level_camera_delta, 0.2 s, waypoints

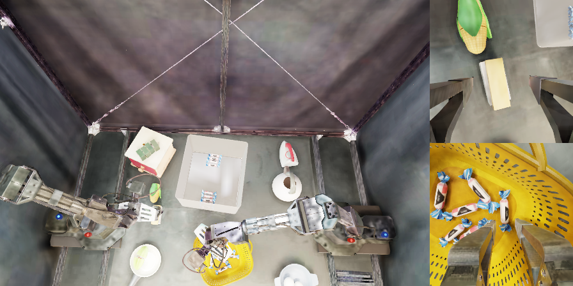R -11 1206 139, -8 99 -9, -75 0 66, 24. L -244 1158 270, 33 87 36, 94 -26 -23, 62. Camera 1243, 0 90 43, 100 0 0

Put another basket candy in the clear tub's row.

R498515498500499500501
